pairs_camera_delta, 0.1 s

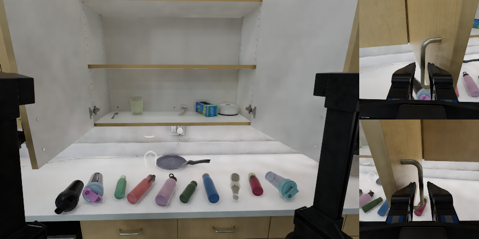R 504 39 643, -25 -24 94, 97 -4 25, 20. L -487 46 601, 21 -25 94, 98 6 -21, 22. Camera 627, 0 -97 -25

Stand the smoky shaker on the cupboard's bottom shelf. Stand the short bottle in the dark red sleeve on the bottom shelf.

R: position x=-1 y=-2 z=-2 rotation rx=+0.4 ry=+0.1 rz=-0.2 grip=+1 | L: position x=+0 y=+2 z=-1 rotation rx=-0.2 ry=+0.2 rz=+0.0 grip=+1
